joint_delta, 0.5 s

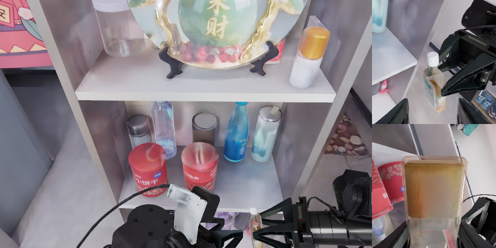R joints -11 109 53 -40 -70 101, 304 -118 129, 14 93 -35, -92 25 29, 41. L joints -37 84 21 43 17 -18, 274 -46 172, 55 -77 -33, -67 -64 38, 42. Camera 53 2 625, 74 6 -67, 6 -100 -3

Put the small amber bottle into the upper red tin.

R500500500500500500490 L481594592510481481499
